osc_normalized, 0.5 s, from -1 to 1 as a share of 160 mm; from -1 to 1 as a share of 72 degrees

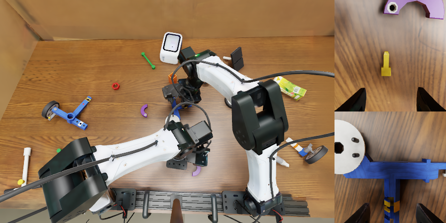R 374 -17 61, -8 25 -96, 96 27 0, 45. L 144 4 61, -2 0 -100, -99 12 2, 46. Camera 42 6 748, 38 5 -92, 2 -100 -5

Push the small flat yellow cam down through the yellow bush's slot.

[0.000, 0.000, 0.000, 0.000, 0.000, 0.000, 0.08, -0.004, -0.005, 0.000, -0.002, 0.001, 0.000, 0.08]
